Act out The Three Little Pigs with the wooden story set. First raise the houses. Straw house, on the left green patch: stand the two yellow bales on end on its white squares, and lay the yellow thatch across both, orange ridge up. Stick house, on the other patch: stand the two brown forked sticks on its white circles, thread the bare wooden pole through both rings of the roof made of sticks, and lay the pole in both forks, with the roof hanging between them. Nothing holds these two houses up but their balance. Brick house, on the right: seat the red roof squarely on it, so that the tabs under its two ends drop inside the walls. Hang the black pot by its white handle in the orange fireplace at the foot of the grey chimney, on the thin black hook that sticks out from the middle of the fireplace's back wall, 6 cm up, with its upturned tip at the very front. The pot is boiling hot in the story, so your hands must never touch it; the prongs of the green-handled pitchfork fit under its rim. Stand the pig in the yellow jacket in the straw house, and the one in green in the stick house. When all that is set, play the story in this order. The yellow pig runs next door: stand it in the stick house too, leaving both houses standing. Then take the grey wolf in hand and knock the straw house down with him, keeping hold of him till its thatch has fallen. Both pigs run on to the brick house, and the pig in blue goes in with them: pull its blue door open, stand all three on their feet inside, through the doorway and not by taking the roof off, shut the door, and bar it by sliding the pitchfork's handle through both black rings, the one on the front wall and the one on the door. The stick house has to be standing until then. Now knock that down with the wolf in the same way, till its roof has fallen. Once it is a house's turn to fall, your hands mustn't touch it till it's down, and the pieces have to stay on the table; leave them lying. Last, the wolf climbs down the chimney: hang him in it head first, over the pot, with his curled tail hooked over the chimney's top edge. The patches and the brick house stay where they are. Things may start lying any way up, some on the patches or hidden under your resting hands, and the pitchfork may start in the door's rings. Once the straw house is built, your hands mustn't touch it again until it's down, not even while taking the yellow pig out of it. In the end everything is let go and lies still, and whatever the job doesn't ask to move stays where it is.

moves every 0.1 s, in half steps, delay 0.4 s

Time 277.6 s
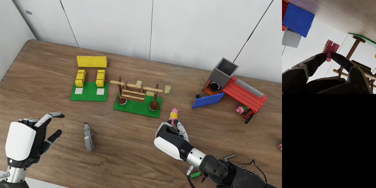C562 R531675316525515596410540518008e598628238 L439651303557558558516423562045e398670199

R564506504498514500497e511514458
R564510502496514499497
R571512504496512499497
R582512508496514499497
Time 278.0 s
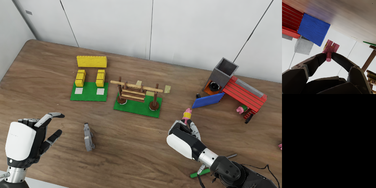C562 R543675318533516593411539524008e601627233 L439651303557558558516423562045e398670199

R565508507498512499497e506508474
R561510508496510499497e503510477
R562514510494510499497
R567516513492510500497
